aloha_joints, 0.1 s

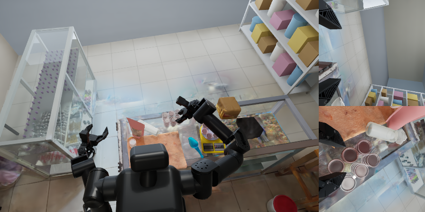R joints -53 -54 48 -105 -22 59 56, 513 -207 116, 21 44 -87, 91 -41 1, 59. L joints 13 7 27 -128 5 35 -39, 480 337 138, 93 -26 -27, -27 -96 0, 103. Camera -176 -46 1328, 55 -2 -84, -6 -100 -1
[0.233, 0.119, 0.476, -2.231, 0.091, 0.606, -0.677, 1.00, -0.930, -0.947, 0.843, -1.836, -0.390, 1.025, 0.977, 0.58]

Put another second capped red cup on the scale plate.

[0.233, 0.119, 0.476, -2.231, 0.091, 0.606, -0.677, 1.00, -0.944, -0.864, 0.833, -1.861, -0.403, 1.141, 0.916, 0.56]
